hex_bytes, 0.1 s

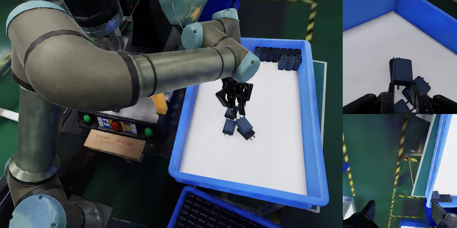R 501 318 162, 14 87 47, -96 1 26, 87. L 134 673 377, 11 72 -68, -88 -25 -41, 28. Camera 740, -12 86 50, 99 14 0

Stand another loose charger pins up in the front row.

80080080080080080000C7FF800810800800800ADC
